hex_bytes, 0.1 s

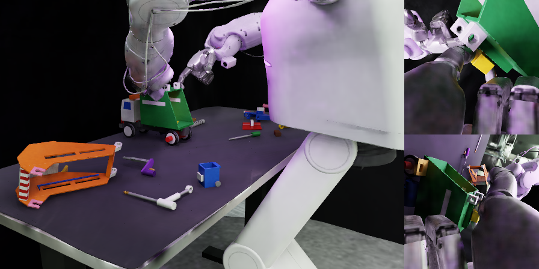R -13 156 1255, 2 53 -85, 76 -56 -33, 92, tips -52 -42 201, -54 -150 200, -18 -75 99, 1 -78 91, 19 -87 80. L -129 144 1182, 42 51 75, -87 0 49, 24, tips -42 80 196, -42 113 197, -17 75 101, 3 76 93, 21 82 84. Camera 338, 0 26 97, 100 0 0

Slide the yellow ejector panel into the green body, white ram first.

80080080080080080000D8008008008008008008008008008008008008008008007FF80D801800800800FFF800800800800800800800800800800800800800800800
